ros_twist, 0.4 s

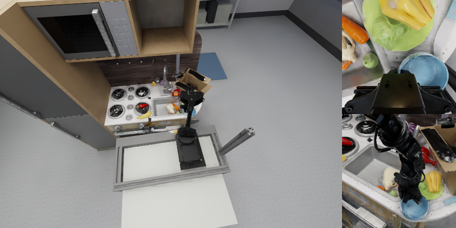R 228 -56 95, 0 0 -100, -36 -93 0, 4. Camera -272 124 926, 51 -6 -86, -14 -99 -1

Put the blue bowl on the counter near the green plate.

twist: {linear: {x: 0.000, y: 0.000, z: 0.000}, angular: {x: -0.01, y: 0.01, z: 0.01}}
gripper: {position: 0.039}
